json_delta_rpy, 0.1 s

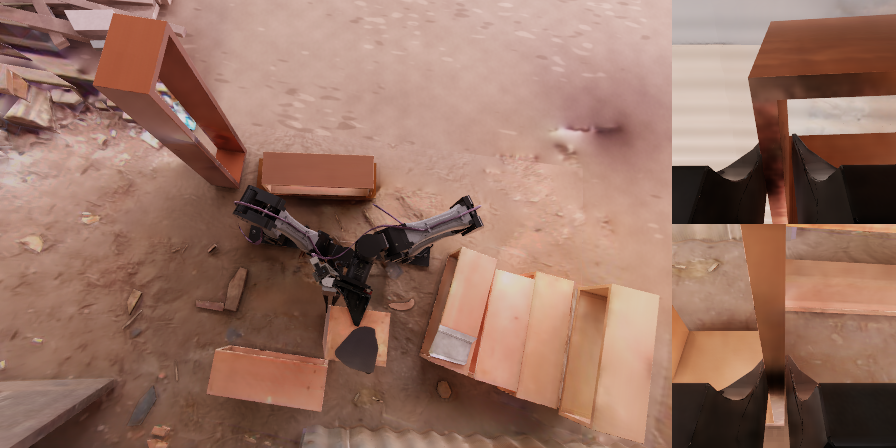R 238 0 133, 99 1 -11, 2 -100 5, 11. L 256 72 395, 97 -25 0, 0 0 -100, 16. Camera 244 23 1340, -23 -3 -97, -14 99 0

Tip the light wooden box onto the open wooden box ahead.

{"right": {"position": {"x": 0.1, "y": -0.5, "z": -0.8}, "grip": 0.00}, "left": {"position": {"x": 0.3, "y": 1.1, "z": 0.5}, "rotation": {"roll": 0.0, "pitch": -0.2, "yaw": 0.3}, "grip": 0.00}}
